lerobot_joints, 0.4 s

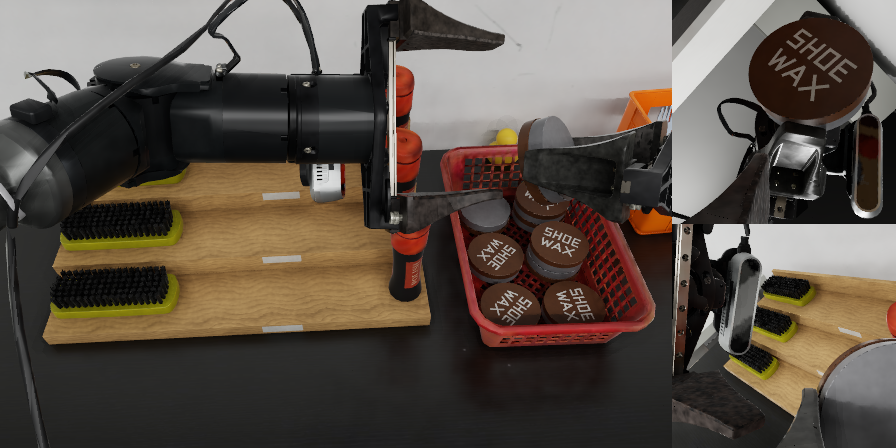R joints 1 70 -47 82 52 -73, 310 -127 278, 54 78 -31, 64 -63 -44, 65. L joints -25 95 -76 -92 59 -31, 305 -62 322, 8 -99 -12, 69 -3 73, 96. Camera 0 34 569, 66 2 -75, -3 -100 -4
{"right_j1.pos": 0.6, "right_j2.pos": 69.7, "right_j3.pos": -47.3, "right_j4.pos": 82.2, "right_j5.pos": 51.7, "right_j6.pos": -72.6, "right_grip.pos": 65, "left_j1.pos": -25.2, "left_j2.pos": 94.9, "left_j3.pos": -76.1, "left_j4.pos": -91.6, "left_j5.pos": 59.0, "left_j6.pos": -30.9, "left_grip.pos": 96}

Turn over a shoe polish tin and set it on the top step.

{"right_j1.pos": 0.5, "right_j2.pos": 63.0, "right_j3.pos": -44.7, "right_j4.pos": 88.8, "right_j5.pos": 51.5, "right_j6.pos": -69.6, "right_grip.pos": 58, "left_j1.pos": -25.5, "left_j2.pos": 95.2, "left_j3.pos": -76.8, "left_j4.pos": -91.9, "left_j5.pos": 59.9, "left_j6.pos": -31.3, "left_grip.pos": 95}
